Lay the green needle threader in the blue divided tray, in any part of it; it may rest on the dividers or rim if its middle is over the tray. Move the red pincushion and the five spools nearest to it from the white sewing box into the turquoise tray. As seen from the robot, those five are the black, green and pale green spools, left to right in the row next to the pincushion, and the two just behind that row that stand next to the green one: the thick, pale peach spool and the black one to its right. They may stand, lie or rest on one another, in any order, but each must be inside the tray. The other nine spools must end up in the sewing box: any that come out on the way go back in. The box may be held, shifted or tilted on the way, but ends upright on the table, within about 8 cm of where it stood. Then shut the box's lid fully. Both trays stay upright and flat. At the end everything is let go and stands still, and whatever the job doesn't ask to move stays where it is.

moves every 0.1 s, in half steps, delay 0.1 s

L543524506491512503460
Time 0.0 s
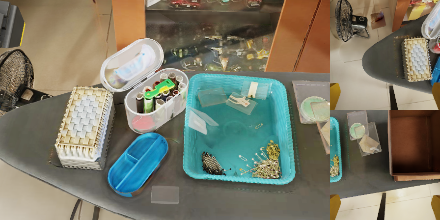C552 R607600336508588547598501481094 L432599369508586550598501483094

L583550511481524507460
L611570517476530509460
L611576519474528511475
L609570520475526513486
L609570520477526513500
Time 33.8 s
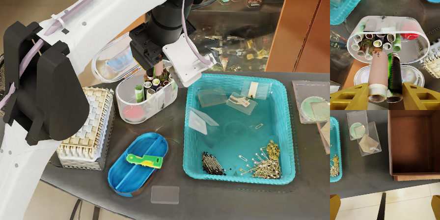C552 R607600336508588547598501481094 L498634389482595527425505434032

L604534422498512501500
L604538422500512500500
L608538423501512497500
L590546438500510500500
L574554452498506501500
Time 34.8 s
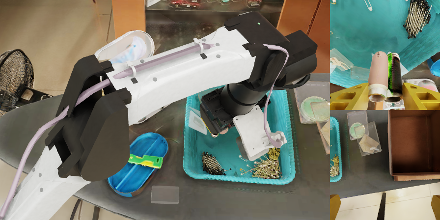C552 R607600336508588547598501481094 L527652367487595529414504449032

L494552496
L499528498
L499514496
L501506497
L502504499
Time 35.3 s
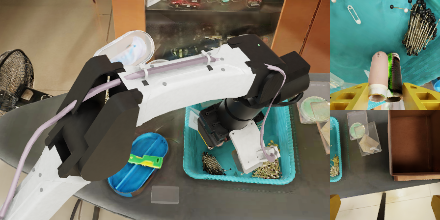C552 R607600336508588547598501481094 L527660366484595528414501448032

L500504500
L500504500
L501504497
L501504497
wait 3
L502502499499498498514
L502502499500498500510
L501502497500498500505
hold
hold
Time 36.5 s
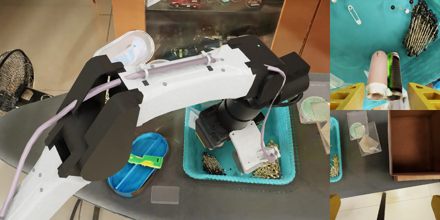C552 R607600336508588547598501481094 L527661366485595528415502448043

hold
hold
L500476500
L500450500
L505430507
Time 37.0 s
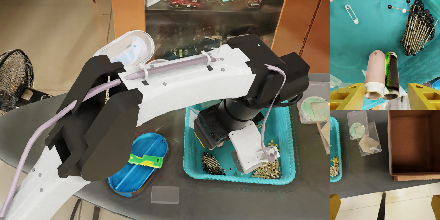C552 R607600336508588547598501481094 L526659366483595527415500447043

L509430512502500495500
L477450530500484494484
L449472548497468492484
L414486567495450491492
L393480579495440487500
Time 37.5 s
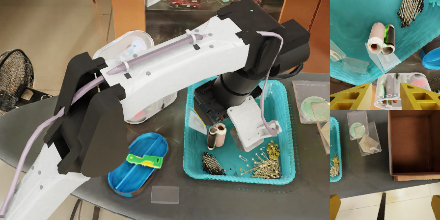C552 R607600336508588547598501481094 L521647370483595527420503440027

L387474575496436482500
L390474572497436480500
L396482570499436479500
L397492569500436481500
L417510553498448484500
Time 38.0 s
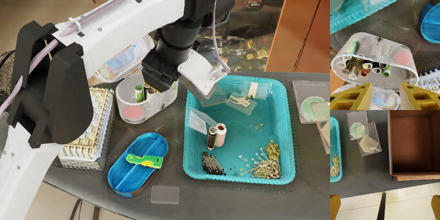C552 R607600336508588547598501481094 L497644387481596518453507412027

L438524540499458485500
L468538518498476488500
L487546505497488492500
L496528495498494494500
L498506494498498494500
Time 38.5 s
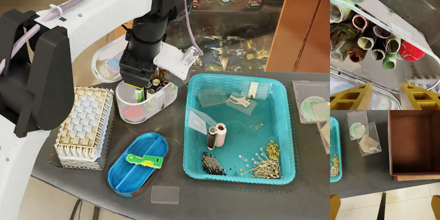C552 R607600336508588547598501481094 L486652394482597514474509404027

L499490498500498494500
L501486502502498493500
L501488502502498493500
L501490502500498494500
L500490500
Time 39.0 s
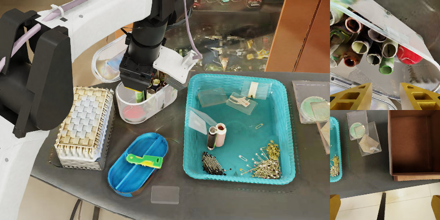C552 R607600336508588547598501481094 L486653394482597513474508404027

L500490500
L498490501
L498490501
L498490501
L498490501
L498490501
L499490503
L498492501
L501496502
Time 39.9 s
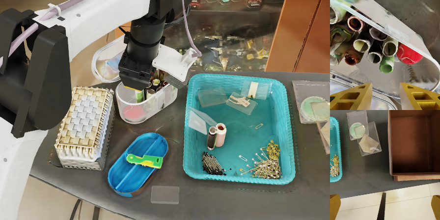C552 R607600336508588547598501481094 L486653394484598513475509404027

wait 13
L501502502
L500510500
L499516498
L499520496
L495526491
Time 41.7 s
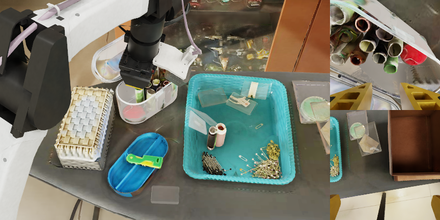C552 R607600336508588547598501481094 L487653395486598514475511404027

L494528489
L494530489
L494530489
L494524489
L494524489
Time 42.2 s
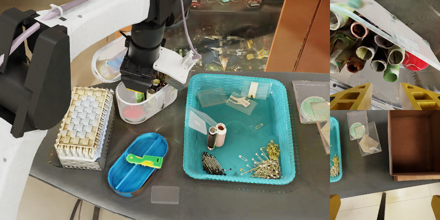C552 R607600336508588547598501481094 L487656395486598515475511404027

L494526489
L494530489
L493530488
L493524488
L493520488
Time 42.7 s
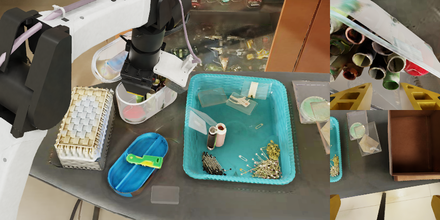C552 R606600336508588547598501481094 L487658395486598515475511404027

L494516489
L496516489
L496514489
L494516489
L494514489
L496516489
L496514489
L494516489
L494514489
L494516489
L496514489
L494516489
L494516489
L494516489
L494516489
L496514489
L496514489
L497512491
L497512491
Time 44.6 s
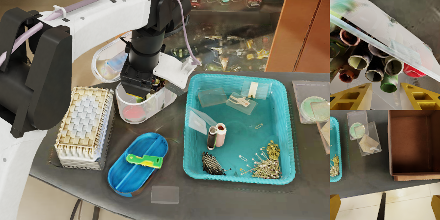C552 R606600336508588547598501481094 L487659395485598514475510404027

L497512491
L497510492
L497510492
L497510492
L497510492
L497510492
L497508492
L497508492
L498506494
L498506494
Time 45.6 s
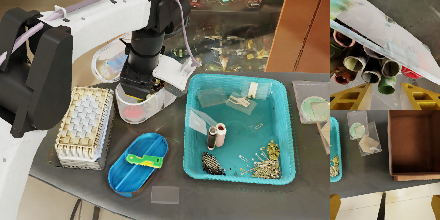C552 R606600336508588547598501481094 L486660395485598514475510404027

L498506494
L499504496
hold
hold
hold
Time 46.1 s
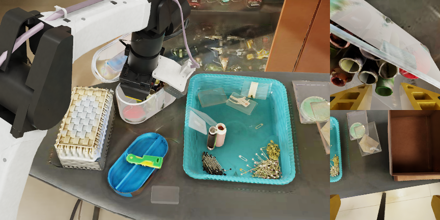C552 R606600336508588547598501481094 L486660394484598513475509404027

hold
hold
hold
L502500499500500500484
L502500499500500500484
L502500499500500500492
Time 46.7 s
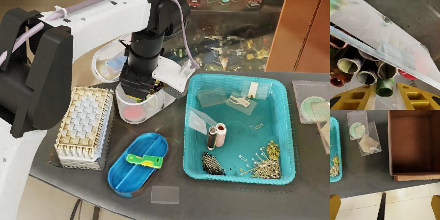C552 R606600336508588547598501481094 L486661394484598513475509404018

L502500499500500500495
L502500499500500500495
L502500499500500500495
L502500499500500500505
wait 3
L501482502
L501466504
L505444509
L510432516
